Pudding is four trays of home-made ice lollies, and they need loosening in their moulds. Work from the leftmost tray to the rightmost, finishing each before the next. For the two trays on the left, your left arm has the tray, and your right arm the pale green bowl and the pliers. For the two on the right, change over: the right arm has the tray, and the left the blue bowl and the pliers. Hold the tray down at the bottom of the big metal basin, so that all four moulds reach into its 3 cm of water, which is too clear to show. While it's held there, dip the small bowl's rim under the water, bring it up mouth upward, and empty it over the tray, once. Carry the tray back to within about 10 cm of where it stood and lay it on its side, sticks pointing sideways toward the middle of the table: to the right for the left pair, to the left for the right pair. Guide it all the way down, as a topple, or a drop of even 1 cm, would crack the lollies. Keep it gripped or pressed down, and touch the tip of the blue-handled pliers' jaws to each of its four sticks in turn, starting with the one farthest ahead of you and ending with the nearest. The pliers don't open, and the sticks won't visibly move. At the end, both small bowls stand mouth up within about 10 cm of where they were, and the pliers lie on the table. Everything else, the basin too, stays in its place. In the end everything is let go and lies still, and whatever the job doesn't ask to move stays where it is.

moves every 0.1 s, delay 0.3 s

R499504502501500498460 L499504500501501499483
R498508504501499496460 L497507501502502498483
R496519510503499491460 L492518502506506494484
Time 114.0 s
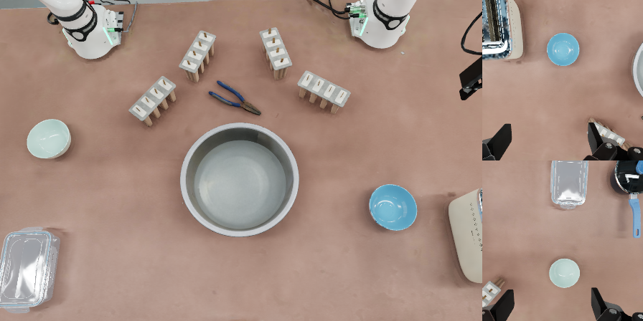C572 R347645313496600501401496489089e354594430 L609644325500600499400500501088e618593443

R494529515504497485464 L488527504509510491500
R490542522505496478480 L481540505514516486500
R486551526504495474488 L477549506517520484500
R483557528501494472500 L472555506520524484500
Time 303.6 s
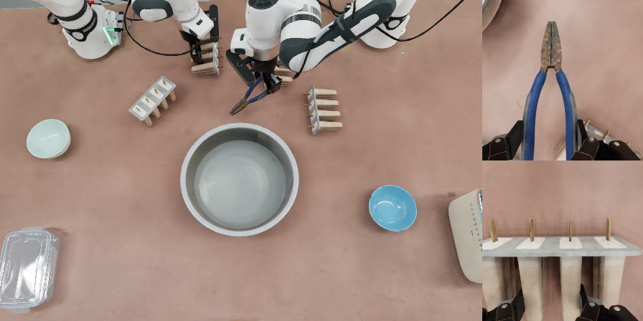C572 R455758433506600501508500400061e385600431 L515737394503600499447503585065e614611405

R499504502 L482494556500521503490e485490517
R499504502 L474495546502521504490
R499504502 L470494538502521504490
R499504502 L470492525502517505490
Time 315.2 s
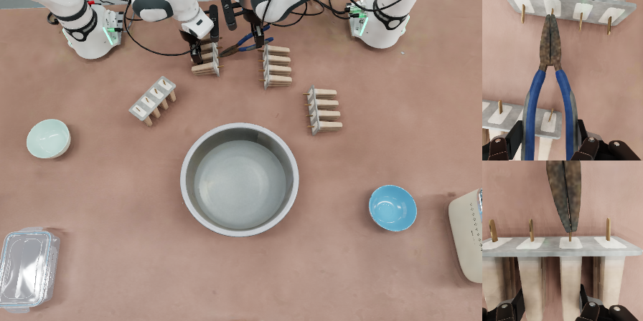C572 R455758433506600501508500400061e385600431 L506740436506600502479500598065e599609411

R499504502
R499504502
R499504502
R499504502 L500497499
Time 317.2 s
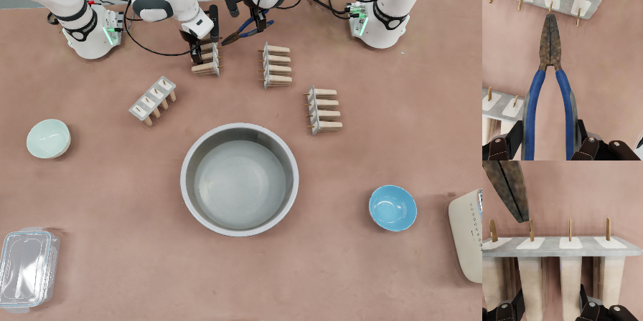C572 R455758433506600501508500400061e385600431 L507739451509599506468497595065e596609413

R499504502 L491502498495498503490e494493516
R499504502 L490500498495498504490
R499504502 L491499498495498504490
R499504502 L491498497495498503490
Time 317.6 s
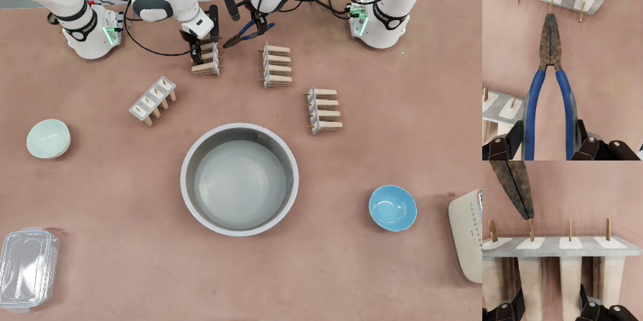C572 R455758433506600501508500400061e385600431 L508742451509599507467497594065e595609413

R499504502 L492498497495498503490
R499504502 L492498497495499503490
R499504502 L493497496495499503490
R499504502 L494497495496500502490
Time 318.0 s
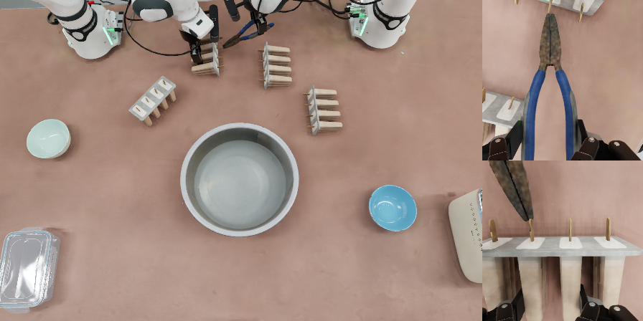C572 R455758433506600501508500400061e385600431 L507742451509599507466496594065e594609414

R499504502 L497498495
R499504502 L499500496
R499504502 L500501498
R499504502 L501502499
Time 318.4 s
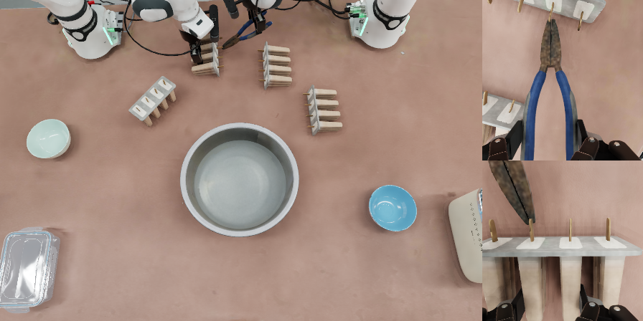C572 R455758433506600501508500400061e385600431 L505742451507600503466500594065e593607417

R499504502 L502502500
R499504502 L502501502
R499504502 L501501503
R499504502 L501501503
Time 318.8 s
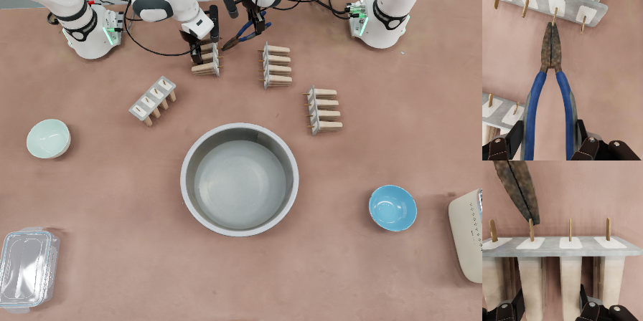C572 R455758433506600501508500400061e385600431 L505741450506600501466501594065e593606418

R499504502 L501501503
R499504502 L501501503
R499504502 L501501503
R499504502 L501501503
R499504502 L501501503
R499504502 L501501503
R499504502
R499504502
R499504502
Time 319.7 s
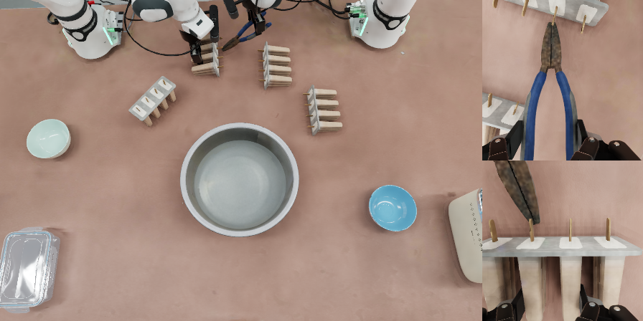C572 R455758433506600501508500400061e385600431 L505742450506600502466500594065e593607418

R499504502 L499498499
R499504502 L499498498
R499504502 L499498498
R499504502 L499496499
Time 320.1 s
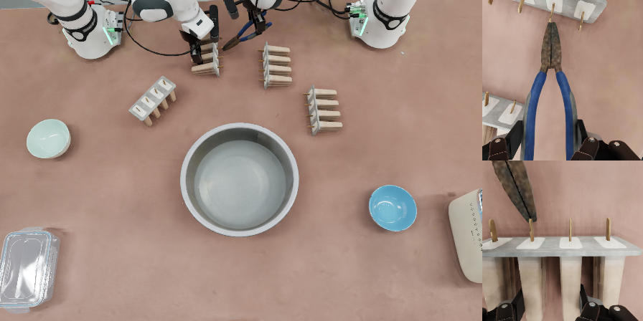C572 R455758433506600501508500400061e385600431 L505742451507600503466500594065e593607417

R499504502 L499493500
R499504502 L500486502
R499504502 L500480503
R499504502 L501475505
R499504502 L500472506
R499504502 L499476505
R499504502 L499481502
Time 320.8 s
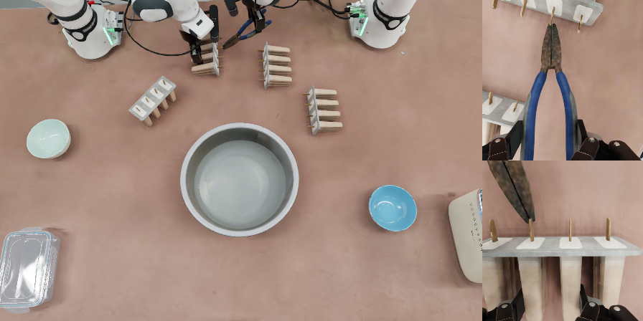C572 R455758433506600501508500400061e385600431 L505739451507600502466501594065e595607417

R499504502 L500490498
R499504502 L500495495
R499504502 L500497495
R499504502 L499498494
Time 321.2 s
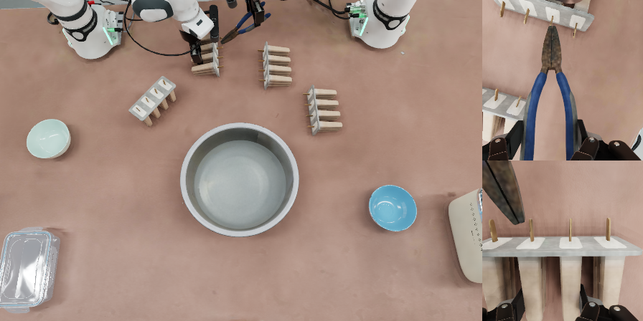C572 R455758433506600501508500400061e385600431 L504732451505600502466500594065e598606417

R499504502 L500499496
R499504502 L501499498
R499504502
R499504502 L502499501502502499490
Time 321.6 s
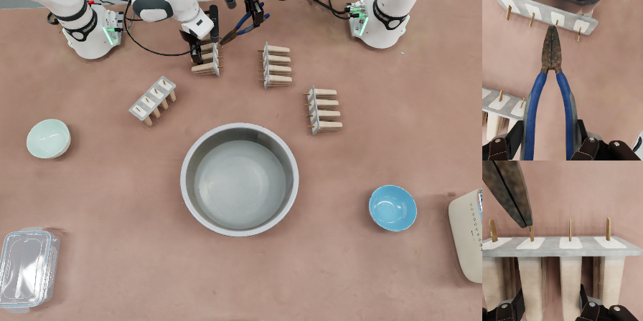C572 R455758433506600501508500400061e385600431 L503732450505600501465501594065e598606417

R499504502 L502500501502502499490
R499504502 L502500501502502499490
R499504502
R499504502
R499504502 L500499497
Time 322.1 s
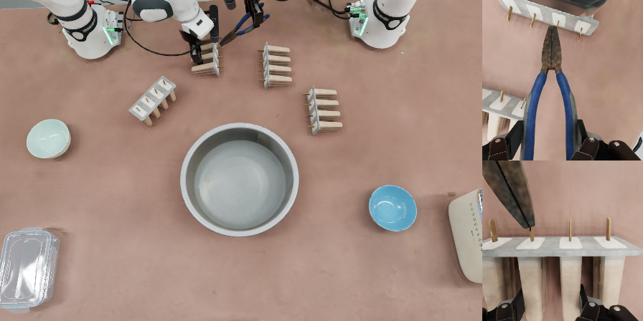C572 R455758433506600501508500400061e385600431 L503732450506600503465500594065e598606417

R499504502 L499499497
R499504502 L499499497
R499504502
R499504502
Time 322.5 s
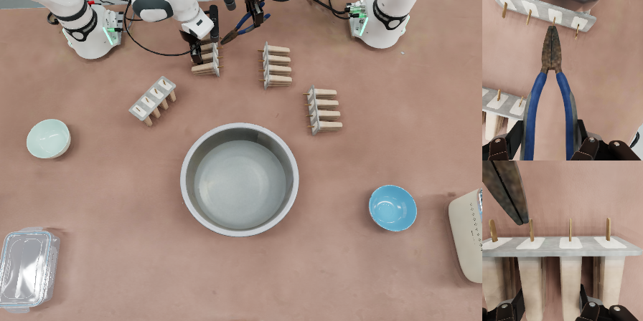C572 R455758433506600501508500400061e385600431 L504732450507600504466498594065e598606417

R499504502
R499504502 L501501502
R499504502 L501501502
R499504502 L501501503
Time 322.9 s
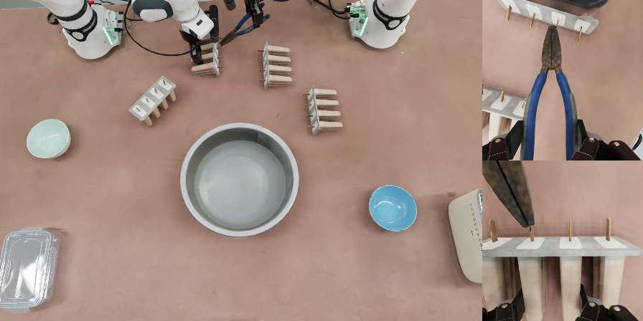C572 R455758433506600501508500400061e385600431 L503731449506600503466500594065e598605418

R499504502 L501501503
R499504502 L501501503
R499504502 L501501503
R499504502 L501501503
R499504502 L501501502
R499504502 L501501502
R499504502
R499504502
R499504502
R499504502 L498500500
R499504502 L496499500
R499504502 L493499498
R499504502 L490500497
R499504502 L487502496
R499504502 L486504495
R499504502 L488507496
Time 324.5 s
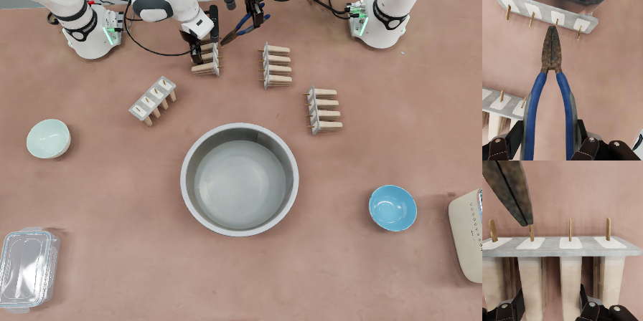C572 R455758433506600501508500400061e385600431 L503732449506600502466500594065e598604419

R499504502 L491509496
R499504502 L493510497
R499504502 L493509497
R499504502 L494507497
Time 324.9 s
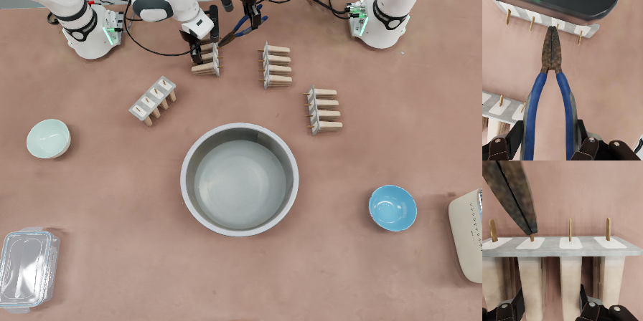C572 R455758433506600501508500400061e385600431 L501733449506600502466500594065e596605419

R499504502 L494506498
R499504502 L496504498
R499504502 L499503499
R499504502 L501503500
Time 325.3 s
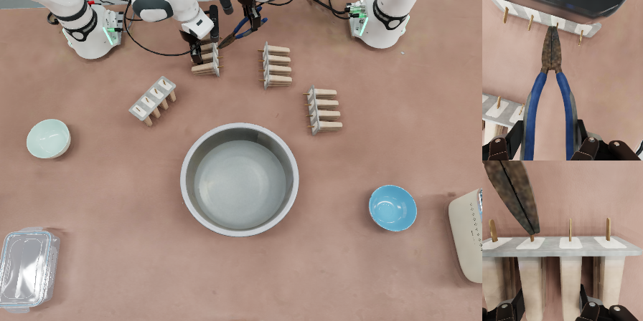C572 R455758433506600501508500400061e385600431 L501735449507600503465500594065e595605419

R499504502 L503503501
R499504502 L504503501
R499504502 L505503501
R499504502 L504503500
R499504502 L504503499
R499504502 L503503498
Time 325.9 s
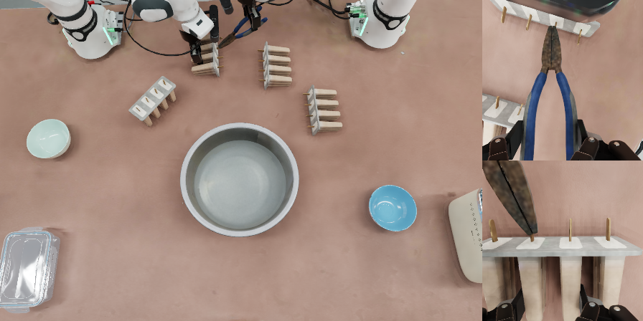C572 R455758433506600501508500400061e385600431 L502735449506600503466499594065e594605419

R499504502 L503503498
R499504502 L503503498
R499504502 L503502498
R499504502 L502502499
R499504503 L501502499
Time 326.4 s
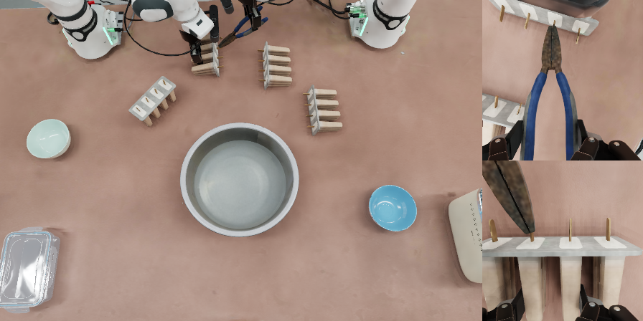C572 R455758433506600501508500400061e385600431 L502735449506600503466499594065e595605419

R499504503
R499504503
R499504503
R499504503
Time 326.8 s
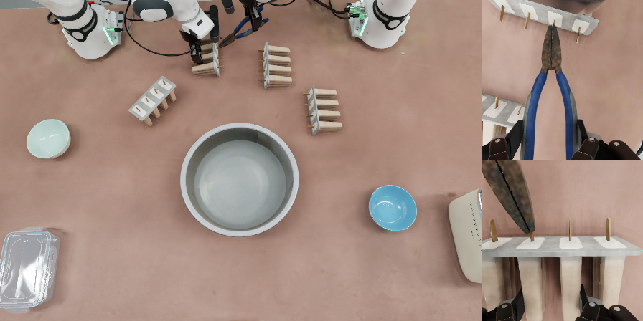C572 R455758433506600501508500400061e385600431 L502736449506600503466499594065e595606418

R499504503
R499504503
R499504503
R499504503
R499504503
R498504503
R498504503 L501498499
R498504503 L501496499
R498504503 L500491502
R498504503 L500486504
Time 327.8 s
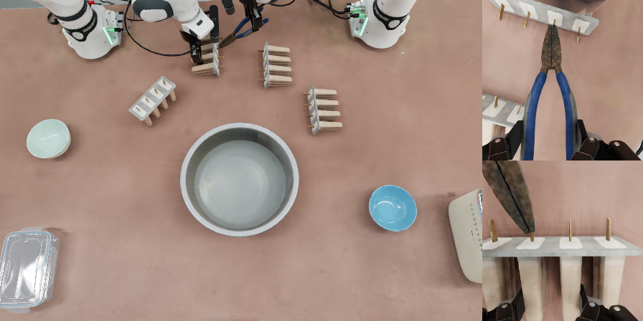C572 R455758432506600501508500400061e385600431 L502736449506600503466499594065e595606417

R498504503 L500483512
R498504503 L498481520
R498504503 L495485528
R498504503 L495489532
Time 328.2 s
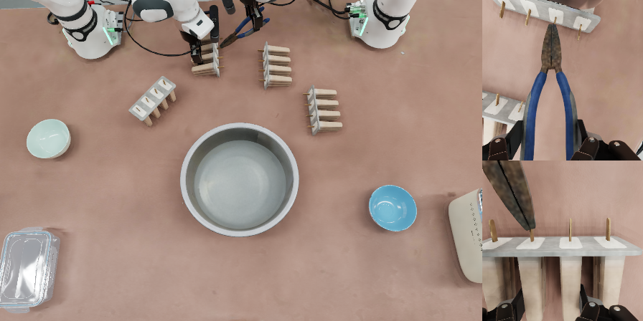C572 R455758432506600501507500400061e385600431 L504735449507600502466501594065e596606417

R498504503 L496496528
R498504503 L497500524
R498504503 L497504518
R498504503 L496506513
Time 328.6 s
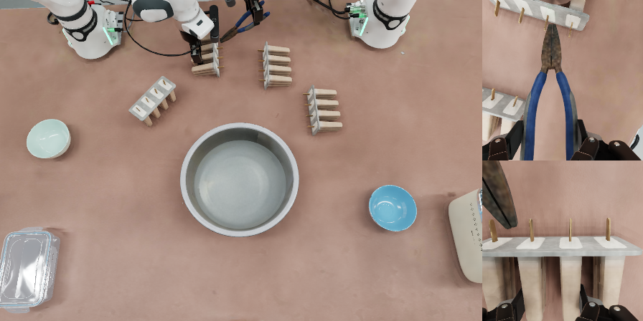C572 R455758432506600501507500400061e385600431 L503733454507600501466501594065e595606418

R498504503 L494507510
R498504503 L493506510
R498504503 L492503510502500503490
R498504503 L492501510501500503490
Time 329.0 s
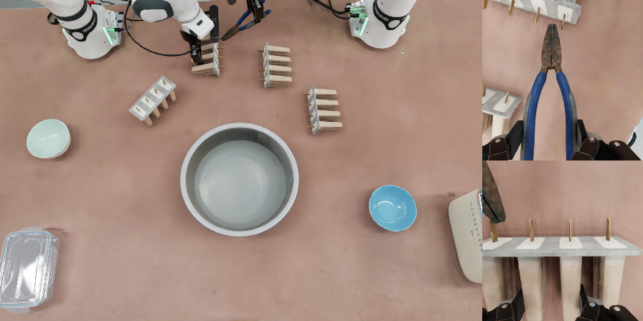C572 R455758432506600501507500400061e385600431 L504735457508600501466502594065e593606419

R498504503 L492499510501501503490
R498504503 L491498509501501503490
R498504503 L491497509501501503490
R498504503 L491496508501501503490
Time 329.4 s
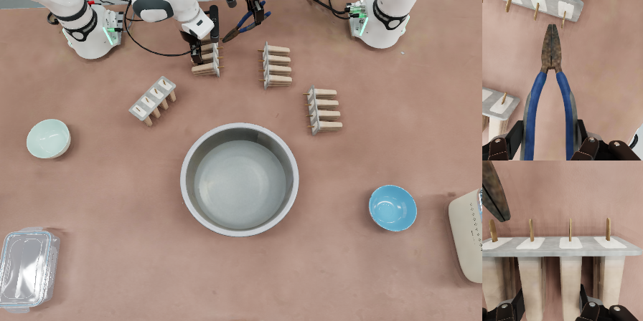C572 R455758432506600501507500400061e385600431 L505737457509600502466502594065e592606419

R498504503 L490496508501501504490
R498504503 L492496507501500503490
R498504503 L494497505
R498504503 L494497504
